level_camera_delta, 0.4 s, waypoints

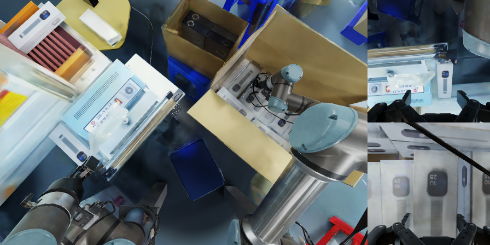R 401 984 312, -7 100 7, -72 -10 68, 88. L -324 529 -69, -31 90 32, -71 0 -70, 88. Camera 780, -2 99 14, 100 2 0

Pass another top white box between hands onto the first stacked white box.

R508506512492500492500 L500500500
